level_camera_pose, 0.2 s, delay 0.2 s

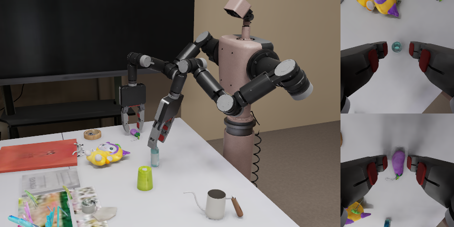R -213 862 2101, -2 100 3, 89 1 45, 64. L -66 774 1713, -31 93 18, 53 1 85, 69. Camera 895, 0 34 94, 100 0 0
R447715775498600503589501545064 L483694678469593518553501585069

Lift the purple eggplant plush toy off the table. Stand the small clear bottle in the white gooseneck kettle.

R447720775498600504589500545064 L483695679470594518553500585056
